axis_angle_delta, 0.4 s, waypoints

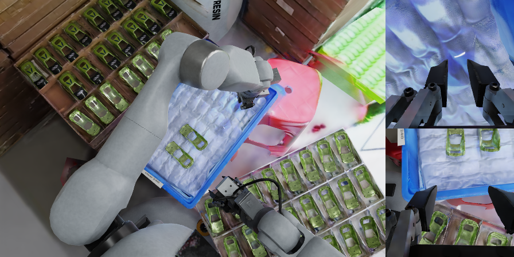R 253 83 220, -1 59 -80, 100 2 0, 59. L 542 233 83, 0 0 -100, -45 -89 0, 24. Camera 150 85 1244, 16 17 -97, 73 -69 0

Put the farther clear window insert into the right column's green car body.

right position: -0.2 -1.4 0.4; rotation: -0.65 0.68 0.34 0.4; gripper: 6.1
left position: -0.1 -0.1 0.0; rotation: -0.90 -0.39 -0.17 0.1; gripper: 1.4
